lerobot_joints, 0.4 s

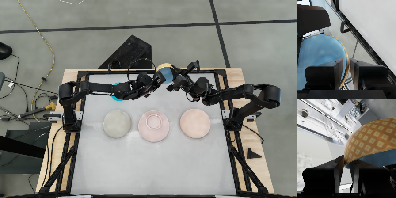R joints -20 83 34 58 31 -49, 230 -106 268, 78 61 12, -37 60 -71, 8. L joints 15 111 75 7 -25 -86, 202 -51 176, 60 -67 -43, -7 50 -86, 9. Camera -297 5 1016, 42 1 -91, -1 -100 -2
{"right_j1.pos": -20.4, "right_j2.pos": 83.0, "right_j3.pos": 33.7, "right_j4.pos": 58.2, "right_j5.pos": 30.9, "right_j6.pos": -49.0, "right_grip.pos": 10, "left_j1.pos": 15.0, "left_j2.pos": 111.3, "left_j3.pos": 74.6, "left_j4.pos": 6.9, "left_j5.pos": -24.9, "left_j6.pos": -86.4, "left_grip.pos": 12}

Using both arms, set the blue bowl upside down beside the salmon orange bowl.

{"right_j1.pos": -20.4, "right_j2.pos": 83.3, "right_j3.pos": 33.4, "right_j4.pos": 59.2, "right_j5.pos": 30.4, "right_j6.pos": -49.3, "right_grip.pos": 48, "left_j1.pos": 14.9, "left_j2.pos": 111.3, "left_j3.pos": 74.8, "left_j4.pos": 6.9, "left_j5.pos": -24.8, "left_j6.pos": -86.4, "left_grip.pos": 0}
